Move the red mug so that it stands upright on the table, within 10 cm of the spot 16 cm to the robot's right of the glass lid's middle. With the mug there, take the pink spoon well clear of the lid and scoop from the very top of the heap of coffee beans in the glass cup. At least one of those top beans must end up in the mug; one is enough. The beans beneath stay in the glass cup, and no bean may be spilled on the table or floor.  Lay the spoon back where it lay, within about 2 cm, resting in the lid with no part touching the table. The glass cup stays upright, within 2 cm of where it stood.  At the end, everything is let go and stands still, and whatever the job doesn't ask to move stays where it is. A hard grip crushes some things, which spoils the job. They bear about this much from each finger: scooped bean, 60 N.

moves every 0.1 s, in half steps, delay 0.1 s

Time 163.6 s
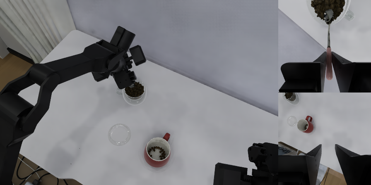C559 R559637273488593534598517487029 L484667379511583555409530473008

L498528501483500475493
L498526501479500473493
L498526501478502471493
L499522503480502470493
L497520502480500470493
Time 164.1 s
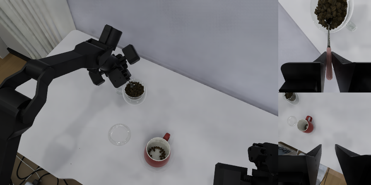C559 R559637273488593534598517487029 L483673379530586541417545466008

L496514505481500472493
L493514504480500474493
L492506502485498479493
L491502501486496480493
L494492497489492486493
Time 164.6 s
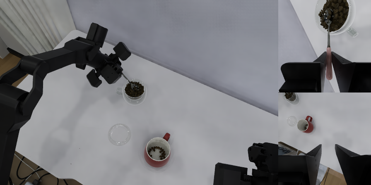C559 R559637273488593534598517487029 L481676380548583530430556457008

L492484495491488489493
L491476493495488491493
L492468495496490493493
L494464497498492497493
L495464496498494497493
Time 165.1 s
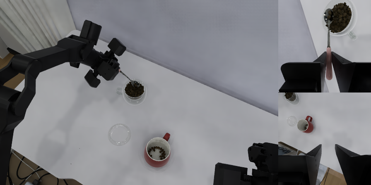C559 R559637273488593534598517487029 L480671379552580529438559448008

L495474496
L498484497499496498493
L500492500
hold
hold
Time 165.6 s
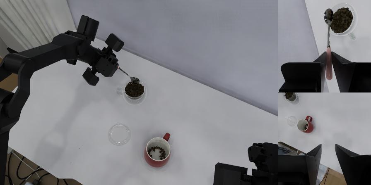C559 R559637273488593534598517487029 L479666378552580531441559445008

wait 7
L510500489
L535500461500506500493
L563504419500514500493
L585504380499520498493
L588508353499524498493
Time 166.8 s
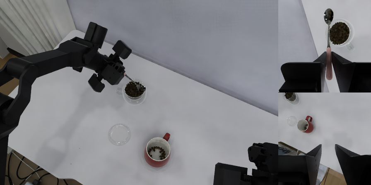C559 R559637273488593534598517487029 L488666367554580527438559449008

L578508340499524498493
L562512338497522499493
L543510352497520499493
L524508384499516498493
L510506427500510500493
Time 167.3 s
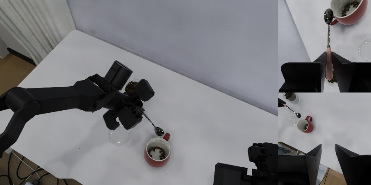C559 R559637273488593534598517487029 L504668330559580515429559461008

L501502469
L499500494
hold
hold
hold
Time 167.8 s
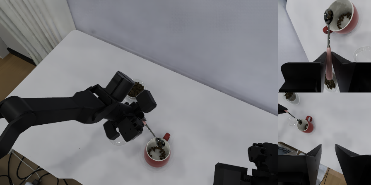C559 R559637273488593534598517487029 L504668324559580514428559464008

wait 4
L501502497505502504493
L502506496508504509493
L505508492512506516493
L507512491518510522493
L512512486522512522493
L515512486524512521493
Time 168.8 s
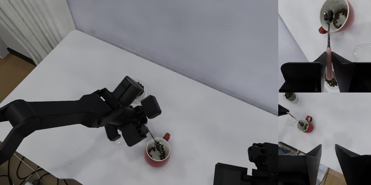C559 R559637273488593534598517487029 L505670322550585519420553474008

L519512484526512517493
L519512482528514516493
L512508488520510511493
L513506487520510511493
L514506485524512514493
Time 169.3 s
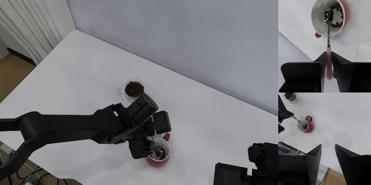C559 R559637273488593534598517487029 L509673318541585532411545494008

L512504488519508509493
L510496489521510508493
L512490486527514510493
L516488479533516513493
L514486480533516513493
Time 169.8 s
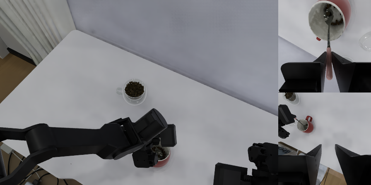C559 R559637273488593534598517487029 L512672314538581545408536513008

L509482488527512510493
L507476491519510505493
L496466509505502501493
L491458519495498499493
L482448536484492496493
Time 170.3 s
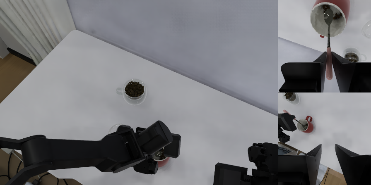C559 R559637273488593534598517487029 L513667313537575554407527526008

L476444542480488493493
L473442544477488493493
L474442546477488493493
L481456534482490492493
L485466525487492494493
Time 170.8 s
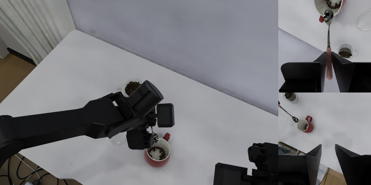C559 R559637273488593534598517487029 L508653324537582544407536510008

L494482510494498497493
L499492503
hold
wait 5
L492508507499496498493
L470536520491484493493
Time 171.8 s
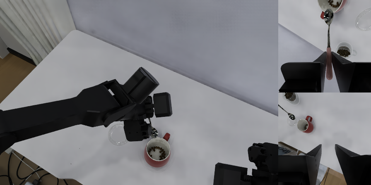C559 R559637273488593534598517487029 L506650326537583541408538506008

L440570536483468487493
L410596544476454479493
L387608537473448474493
L374608523474444471493
L376598506475446473493
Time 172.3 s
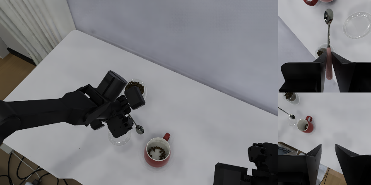C559 R559637273488593534598517487029 L486670334536584540419550468008

L388578492478450474493
L410558486481460479493
L446534488489476486493
L480512493497492495493
L496502498
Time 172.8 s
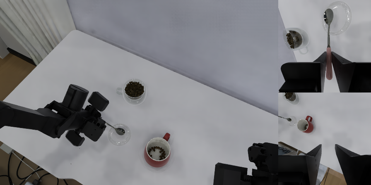C559 R559637273488593534598517487029 L464684332536584541445555437008

hold
hold
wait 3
L502510499
L501520497
L501522497
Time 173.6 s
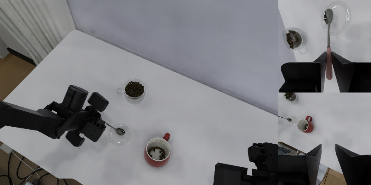C559 R559637273488593534598517487029 L464685332537584541445555437008

L501522497
L502520499498498501493
L502518499
L502514499
L505512497498500497493
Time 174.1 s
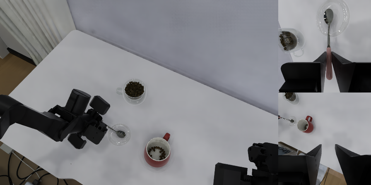C559 R559637273488593534598517487029 L465690332536584540445554436008

L505512497
L507510496498502497493
L507508496498500497493
L507508496
L504508495497500495493
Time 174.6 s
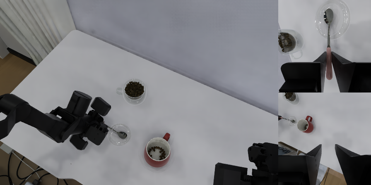C559 R559637273488593534598517487029 L466692331538584540446555436008

L505508497495500491493
L502510496495500491493
L503510498498500492493
L505510497498502492493
L502508496497500495493
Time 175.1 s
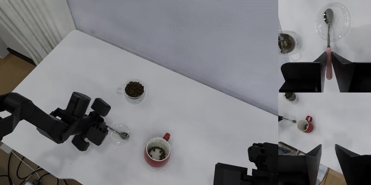C559 R559637273488593534598517487029 L467694331543582538450557435008

L501508497495500496493
L502508496496500493493
L502508496496500493493
L502504499
L501504497
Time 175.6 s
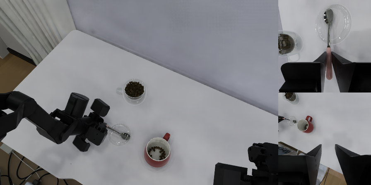C559 R559637273488593534598517487029 L468696331547580536453557433008

hold
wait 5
L500500500500500500519
L500500500500500500519
L500500500500500500517
hold
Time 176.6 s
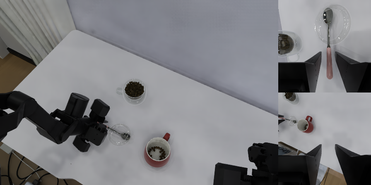C559 R559637273488593534598517487029 L468696331548581535453557433028

hold
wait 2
L494492494
L489482490
L479466484
L470454481
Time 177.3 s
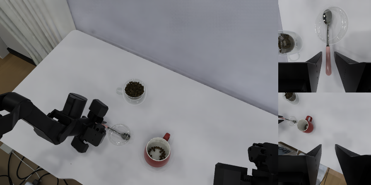C559 R559637273488593534598517487029 L466693329547581535454557432026

L460440484500498500500
L457434490
L451428496502494499500
L450422497502494499500
L450424497500494500500
